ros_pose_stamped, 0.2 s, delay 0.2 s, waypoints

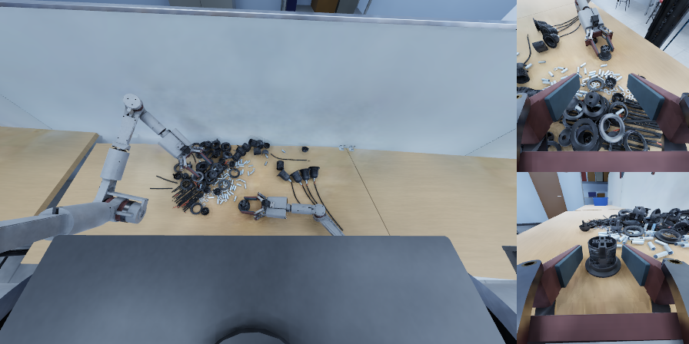R 355 52 23, 15 95 -27, 99 -16 -2, 57. L 473 223 137, -41 -65 -64, -84 54 0, 67. Base. Head 0 60. Camera 117 -2 744, 50 -1 -87, 0 -100 1
right_pose: {position: {x: 0.3555, y: 0.0525, z: 0.0230}, orientation: {x: -0.610, y: -0.512, z: -0.456, w: 0.397}}
right_gripper: {position: 0.0572}
left_pose: {position: {x: 0.4734, y: 0.2230, z: 0.1369}, orientation: {x: 0.435, y: -0.794, z: 0.203, w: 0.372}}
left_gripper: {position: 0.0671}
base: {forward: 0.0000, left: 0.0000, turn_left: 0.000}
head: {pan: 0.000, tilt: 1.047}

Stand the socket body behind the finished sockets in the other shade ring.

right_pose: {position: {x: 0.3549, y: 0.0437, z: 0.0341}, orientation: {x: -0.609, y: -0.512, z: -0.457, w: 0.397}}
right_gripper: {position: 0.0578}
left_pose: {position: {x: 0.4733, y: 0.2230, z: 0.1364}, orientation: {x: 0.436, y: -0.794, z: 0.203, w: 0.373}}
left_gripper: {position: 0.0676}
head: {pan: 0.000, tilt: 1.041}
